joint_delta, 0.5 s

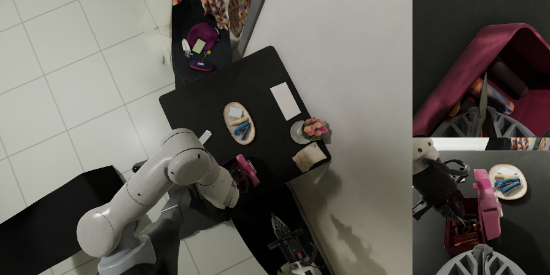R joints -52 -53 65 -80 14 16 84, 455 -98 206, 0 87 -50, 100 0 0, 0. L joints -18 -71 56 -109 52 -18 -38, 401 99 42, 36 5 -93, 64 71 29, 6. Camera 316 275 940, 4 6 -100, 91 -42 1

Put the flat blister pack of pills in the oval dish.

L500500500502501499502515
